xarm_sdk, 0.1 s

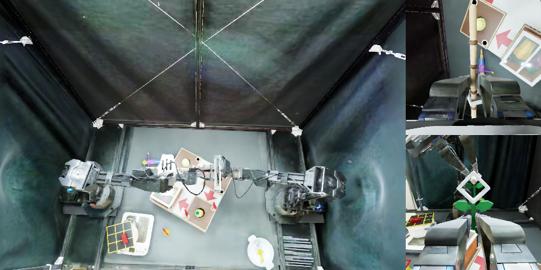R 66 -6 275, -1 100 0, 100 1 -2, 4. L 65 110 324, 49 5 -87, -87 0 -49, 5. Camera -220 -21 1244, 43 -1 -90, 3 -100 3
right.set_servo_cartesian([66.1, -5.6, 275.0, -92.8, -89.1, 3.1])
right.set_gripper_position(58)
left.set_servo_cartesian([65.3, 109.9, 324.4, -150.4, 2.4, -88.7])
left.set_gripper_position(76)

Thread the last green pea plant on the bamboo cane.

right.set_servo_cartesian([65.0, 13.7, 275.1, -105.5, -89.4, 15.7])
right.set_gripper_position(0)
left.set_servo_cartesian([65.3, 110.0, 324.3, -150.4, 2.4, -88.7])
left.set_gripper_position(0)
